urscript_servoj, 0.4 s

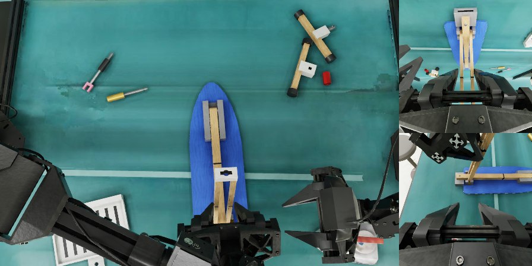R joints 35 -8 60 -106 24 128, -121 -145 88, -5 76 -65, 100 5 -1, 35. L joints -24 46 -40 31 101 63, -112 -28 121, 56 4 -82, -6 100 1, 30. Camera -164 5 799, 27 1 -96, 0 -100 -1
servoj([0.6053, -0.1475, 1.0442, -1.8432, 0.4174, 2.2359]) # right
rq_move(95) # right
servoj([-0.4241, 0.7956, -0.6922, 0.5330, 1.7569, 1.1068]) # left
rq_move(118) # left

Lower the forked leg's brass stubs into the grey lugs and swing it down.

rq_move(92) # right
servoj([-0.2191, 0.5865, -0.3818, 0.1876, 1.4300, 1.2532]) # left
rq_move(255) # left
